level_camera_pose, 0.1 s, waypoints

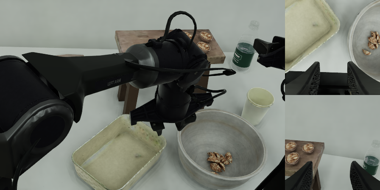R 341 440 689, -35 24 91, 93 0 36, 45. L 120 527 491, 11 96 27, 95 -18 26, 34. Camera 718, 9 68 73, 99 -13 0
R585610422465524591593500536045 L530632373511596527595482526034

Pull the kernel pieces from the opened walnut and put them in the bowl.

R585610422465524591593501536046 L527631372509596528595483526034
